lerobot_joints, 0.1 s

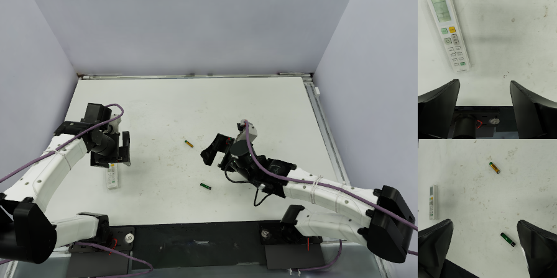R joints 52 57 32 -6 19 53, 222 -67 154, 77 44 -47, 10 -81 -58, 83. L joints -10 69 54 -56 0 -13, 223 264 122, 33 -4 -94, 5 -100 6, 71. Camera -185 -26 867, 55 -2 -83, -4 -100 1
{"right_j1.pos": 52.0, "right_j2.pos": 57.0, "right_j3.pos": 32.5, "right_j4.pos": -6.2, "right_j5.pos": 19.4, "right_j6.pos": 52.6, "right_grip.pos": 92, "left_j1.pos": -10.0, "left_j2.pos": 68.8, "left_j3.pos": 53.8, "left_j4.pos": -55.9, "left_j5.pos": -0.4, "left_j6.pos": -12.8, "left_grip.pos": 79}

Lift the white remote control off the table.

{"right_j1.pos": 49.2, "right_j2.pos": 57.5, "right_j3.pos": 27.4, "right_j4.pos": 5.7, "right_j5.pos": 11.9, "right_j6.pos": 65.4, "right_grip.pos": 84, "left_j1.pos": -2.1, "left_j2.pos": 79.9, "left_j3.pos": 60.3, "left_j4.pos": -62.0, "left_j5.pos": 1.0, "left_j6.pos": -8.4, "left_grip.pos": 78}
